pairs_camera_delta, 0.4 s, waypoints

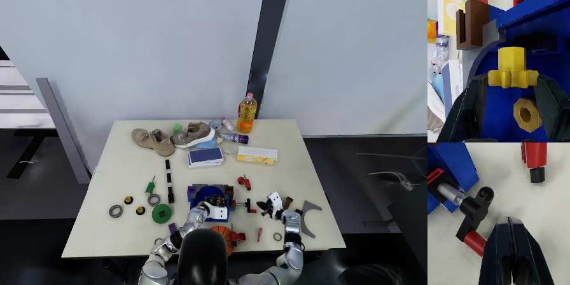R 206 282 1005, -67 -18 72, 73 -33 59, 0. L 17 261 980, 49 -13 86, -4 98 17, 40. Camera 987, 3 -66 -75

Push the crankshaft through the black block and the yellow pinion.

R: position x=+2 y=+4 z=+1 rotation rx=-0.8 ry=-0.2 rz=+0.8 | L: position x=+0 y=+0 z=+0 rotation rx=+0.0 ry=+0.0 rz=+0.0 grip=-40
